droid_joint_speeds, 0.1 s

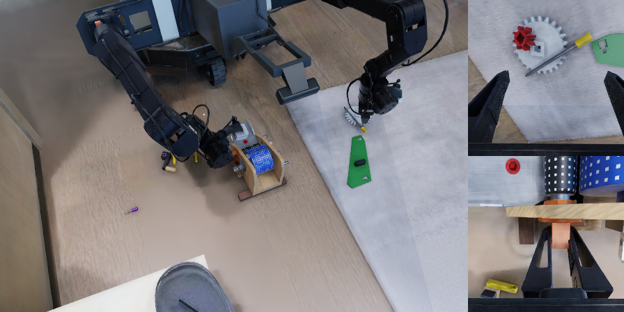R joints 31 104 -43 -48 0 -81, 223 -92 86, 0 49 -87, 100 -2 0, 15. L joints 3 89 -43 -22 16 -57, 253 394 122, -8 32 -95, 82 -51 -24, 92. Camera 806 -337 1129, -47 20 -86, 39 92 0

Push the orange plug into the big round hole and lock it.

[-0.27, 0.05, 0.03, -0.13, 0.76, 0.50, 0.87, 0.00, 0.00, 0.00, 0.00, 0.00, 0.00, 0.00]
